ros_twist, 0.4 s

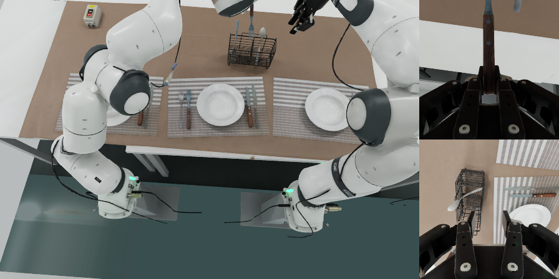R 555 -266 292, -3 30 -95, -100 -8 0, 42. L 661 -107 333, 67 -7 -74, -4 99 -12, 15. Camera -184 -3 1022, 35 2 -94, 7 -100 1

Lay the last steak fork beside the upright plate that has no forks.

right_twist: {linear: {x: -0.010, y: 0.119, z: 0.008}, angular: {x: -0.02, y: -0.02, z: 0.00}}
right_gripper: {position: 0.042}
left_twist: {linear: {x: -0.047, y: 0.079, z: -0.016}, angular: {x: -0.41, y: 0.31, z: 0.45}}
left_gripper: {position: 0.000}
